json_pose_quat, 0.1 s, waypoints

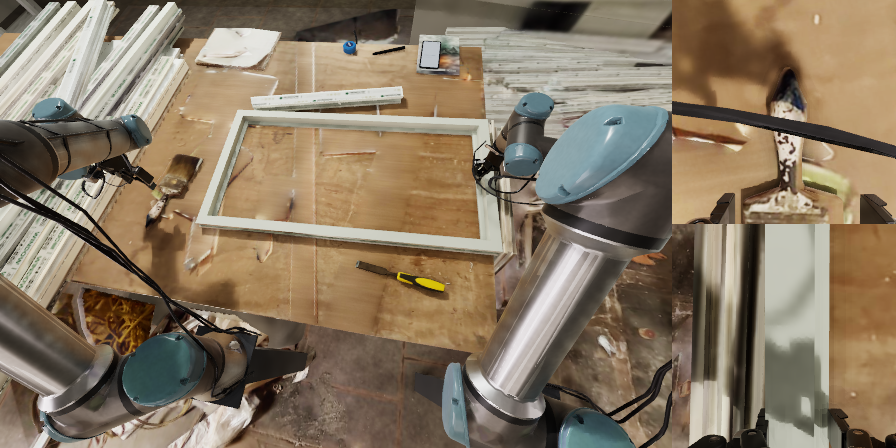R 673 -339 27, 0 -2 -100, -3 100 -2, 44. L 470 780 114, 0 0 -100, 14 99 0, 87. Camera 73 8 859, 41 14 -90, 16 -98 -8
{"right": {"position": [0.673, -0.339, 0.027], "rotation": [0.002, 0.015, -1.000, 0.008], "gripper": 0.044}, "left": {"position": [0.470, 0.780, 0.114], "rotation": [0.002, -0.071, -0.997, -0.001], "gripper": 0.087}}

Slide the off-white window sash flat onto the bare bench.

{"right": {"position": [0.674, -0.333, 0.029], "rotation": [0.001, 0.016, -1.000, 0.002], "gripper": 0.004}, "left": {"rotation": [0.002, -0.070, -0.998, -0.001]}}
